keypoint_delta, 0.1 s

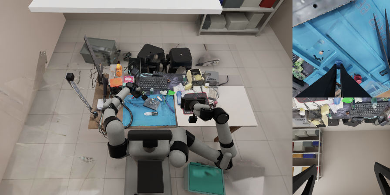R 262 806 463, 0 62 78, -100 1 0, 89. L -78 1207 718, 0 100 0, -69 0 -72, 6. Camera 1228, 0 86 51, 100 0 0

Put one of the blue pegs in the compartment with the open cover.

L500501500504500503498500497
